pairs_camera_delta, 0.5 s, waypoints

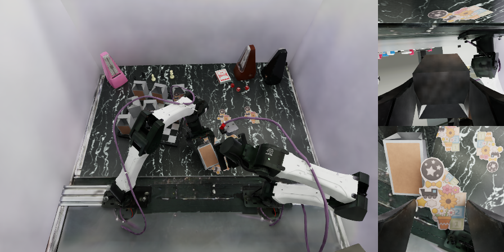R 151 116 817, -25 -14 96, 92 -35 19, 72. L 72 111 912, 35 88 32, 92 -38 5, 62. Camera 956, -3 -48 -88

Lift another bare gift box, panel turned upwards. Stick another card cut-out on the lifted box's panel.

R: position x=-34 y=+5 z=-22 rotation rx=+3.3 ry=-7.7 rz=-0.8 grip=-3 | L: position x=-1 y=+16 z=-5 rotation rx=-8.4 ry=-3.3 rz=-1.1 grip=-4
